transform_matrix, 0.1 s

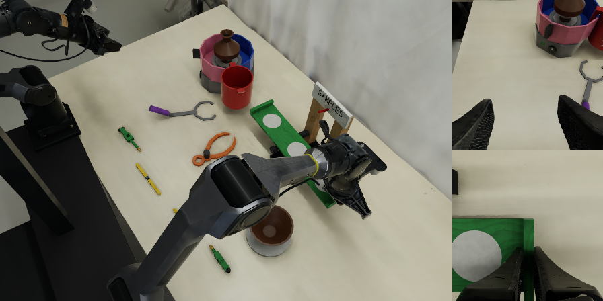R 495 -302 80, 23 1 -97, -1 -100 -1, 9. L 212 323 215, 74 9 -67, 11 -99 -1, 60. Camera 48 -518 870, 30 48 -82, 85 -52 1
right matrix: 0.972 -0.006 0.235 0.495 -0.008 -1.000 0.007 -0.302 0.235 -0.009 -0.972 0.080; gripper: 0.009
left matrix: 0.661 0.111 0.742 0.212 0.070 -0.994 0.087 0.323 0.747 -0.006 -0.665 0.215; gripper: 0.060

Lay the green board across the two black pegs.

right matrix: 0.972 -0.005 0.237 0.495 -0.007 -1.000 0.009 -0.302 0.237 -0.010 -0.971 0.076; gripper: 0.000
left matrix: 0.663 0.110 0.741 0.212 0.068 -0.994 0.086 0.323 0.746 -0.007 -0.666 0.215
